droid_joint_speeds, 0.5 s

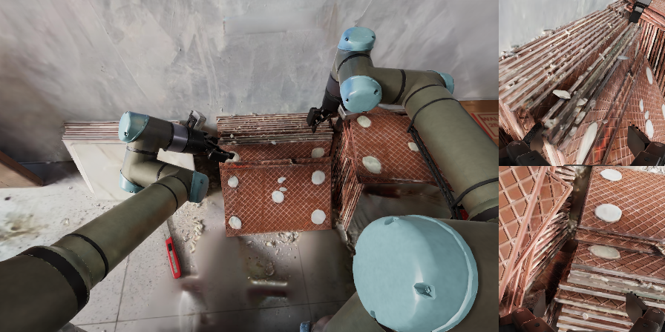R joints 82 -73 81 -100 -94 -18, 629 -284 261, 0 -7 -100, -18 98 -7, 88. L joints 68 -74 113 -165 -125 -159, 579 57 229, 24 -72 -66, -84 -49 23, 88. Camera 126 26 858, 52 -6 -85, -6 -100 3

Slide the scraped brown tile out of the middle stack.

[0.00, 0.00, 0.02, -0.02, 0.00, -0.02, 0.00, -0.03, -0.05, 0.09, -0.12, 0.05, 0.00, 0.00]
